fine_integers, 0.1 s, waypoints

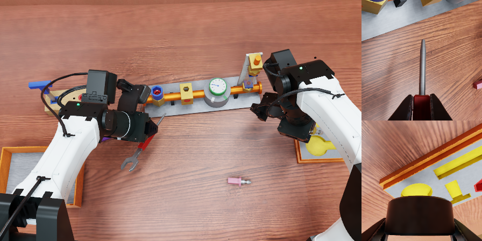R 299 -248 119, -3 -41 -91, 88 -45 18, 53. L 308 123 112, 16 -55 -82, -30 -82 49, 15. Camera 37 41 896, 35 1 -94, -3 -100 -2
29933,-24826,11928,23923,14053,-3313,5298,30850,12335,11244,25470,-3299,3239,1489

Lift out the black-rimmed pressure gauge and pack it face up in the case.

27797,-29769,8928,20690,15794,-7227,1176,31918,14807,11744,26605,-7008,2154,0
